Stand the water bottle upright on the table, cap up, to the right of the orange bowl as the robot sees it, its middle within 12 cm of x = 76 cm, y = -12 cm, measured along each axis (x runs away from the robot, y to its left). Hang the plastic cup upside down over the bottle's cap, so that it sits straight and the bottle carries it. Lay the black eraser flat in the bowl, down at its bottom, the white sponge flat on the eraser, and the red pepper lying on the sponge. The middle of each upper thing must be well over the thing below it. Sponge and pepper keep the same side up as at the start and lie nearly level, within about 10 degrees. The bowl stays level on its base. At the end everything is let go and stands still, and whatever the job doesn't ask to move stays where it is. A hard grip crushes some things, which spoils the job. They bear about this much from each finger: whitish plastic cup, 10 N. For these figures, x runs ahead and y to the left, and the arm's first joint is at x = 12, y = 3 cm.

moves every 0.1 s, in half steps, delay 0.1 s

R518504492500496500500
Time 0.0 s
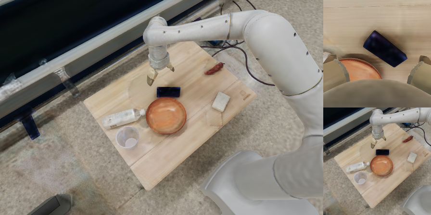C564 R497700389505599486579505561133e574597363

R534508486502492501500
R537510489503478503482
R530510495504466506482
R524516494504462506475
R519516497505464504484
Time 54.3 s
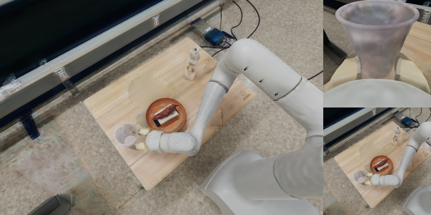C564 R461708311408535516518501598067e569635367

R496482499
hold
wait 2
R512488513492502503500
R523476529482504508500
R532466549474508511500
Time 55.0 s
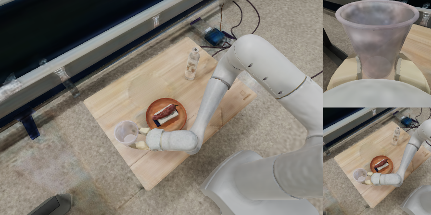C564 R462704313407533515518507598067e575632369

R538464556471508512500
R541462560469510513500
R542462562466510514500
R541466560464508514500
R543468560462508513500
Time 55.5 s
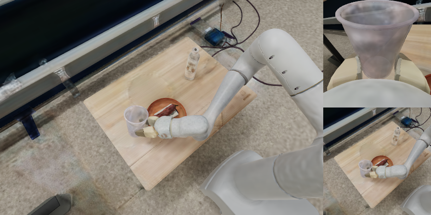C564 R471694324404526511520538590067e599634375

R541466558462508513500
R541468558462508513500
R538468556462508513500e617556498
R537470558463508511500e616566491
R540472557461508512500
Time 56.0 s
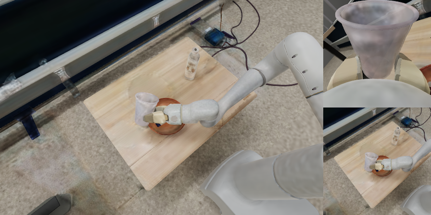C564 R480685335402518507518568571067e625641375

R538472556462506513500
R535472553461504512500
R535470553461504510500e581538476
R535470553461504510500e574534476
R535470553461504512500
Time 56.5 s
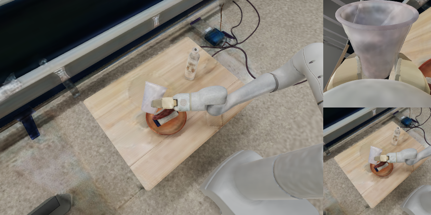C564 R487679344401511503512588547067e644649372

R534472550461502510500
R533472548461502510500
R533470548464502509500
R533470548464500509500
R533472548464498509500
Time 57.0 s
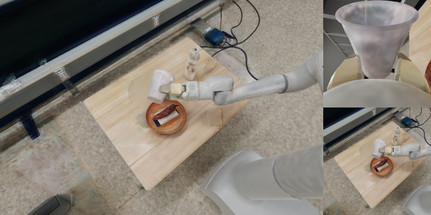C564 R495670355400502500502600509067e657649367

R533474548464498509500
R533472548463498507500
R533472546463498507500
R531470545465496507500
R531474545465496507500
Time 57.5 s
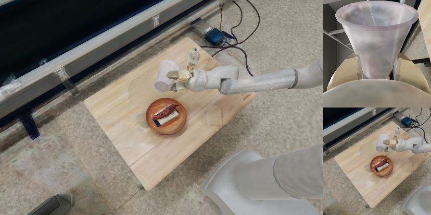C564 R503663365400494496495596474067e664641365

R531474547465496506500
R531474545465494506500
R531474545465492506500
R530476544465492506500
R530476544465492506500
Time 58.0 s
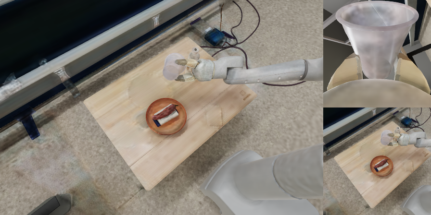C564 R511657375401486493493581442067e665629364

R532476543465492506500e487440501
R531478545466490504500e484440502
R530478544466490504500
R531478545466490504500
R533482546466488504500e483464504
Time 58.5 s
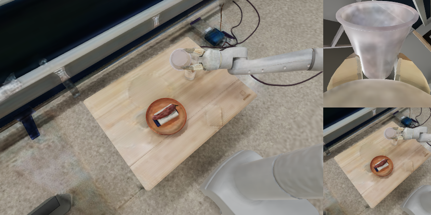C564 R519652385403480490496559420067e663618364

R534482548466488504500
R533484548466488504500
R536484551466488504500
R537486554466486504500
R539488554466486504500
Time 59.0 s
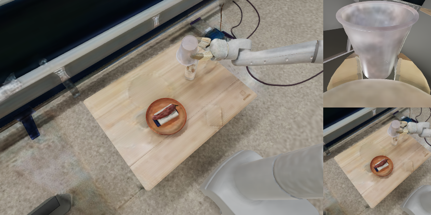C564 R530647399405471486506526404067e660613366

R536492551469488503500
R521498532480492501500e484494509
R519500529485494500500e482496508
R519498529485492500500
R519498529487494501500
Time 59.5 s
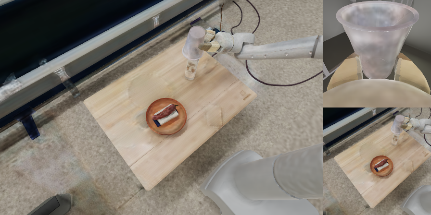C564 R537645408407467485514506401067e657612368

R514500523488494502500
R509502515493496501500
R508504512
R508502512
R508502512
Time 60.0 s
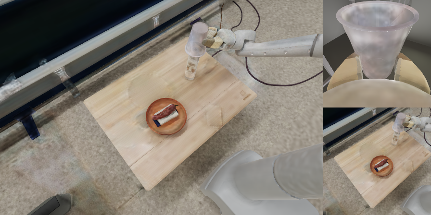C564 R540645412407466484517501401067e655613369

R507502509498500499500
R507502509
R507500509
R507500509
R505502509
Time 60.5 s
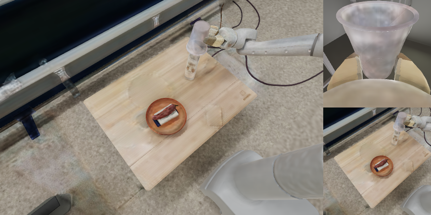C564 R542645414407466484517500401067e655613369

R502502505
hold
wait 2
R499520504
R496540505
R494560504
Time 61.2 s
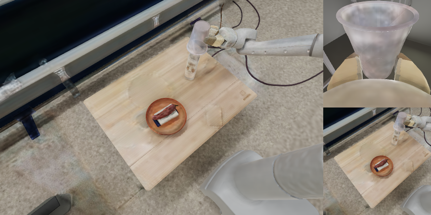C564 R542648415407466484517500401067e654616370

R495566502
R497568501
R500568500
R500570500
R498566499
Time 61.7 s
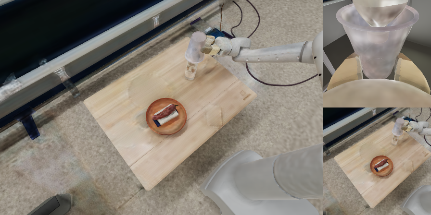C564 R542664416407466484517501401067e651626373

R498542499e483524510
R498536499e484520509
R498534499
R498532499
R500526500
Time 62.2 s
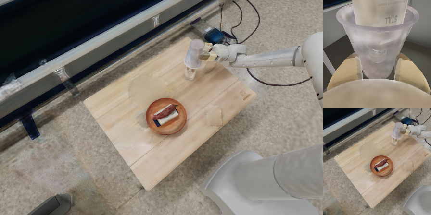C564 R541674416407466484517500401067e649632375

R498522499
R498520499
R500512500
R500510500
R500510500
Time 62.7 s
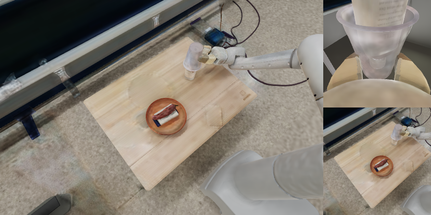C564 R541677416407466484517500401067e648635376

R500512500
R500512500
R500512500
R500510500
R500504500500500500525
